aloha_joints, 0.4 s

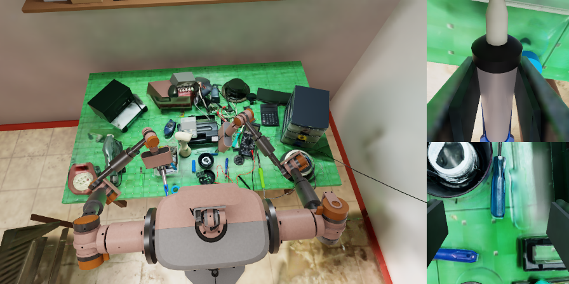R joints 148 -88 -129 -63 50 96 -48, 511 -62 121, 4 34 -94, 100 -7 2, 59. L joints -124 -74 143 -99 -57 112 -75, 378 245 113, -33 -8 -94, 21 -98 1, 19. Camera -107 -1 1353, 46 -3 -88, -7 -100 0
[-2.166, -1.292, 2.500, -1.725, -1.000, 1.954, -1.302, 0.25, 2.586, -1.537, -2.252, -1.092, 0.877, 1.670, -0.831, 0.76]

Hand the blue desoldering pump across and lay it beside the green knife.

[-2.249, -1.223, 2.487, -1.424, -0.979, 1.884, -0.845, 0.00, 2.586, -1.537, -2.252, -1.093, 0.878, 1.670, -0.830, 0.77]
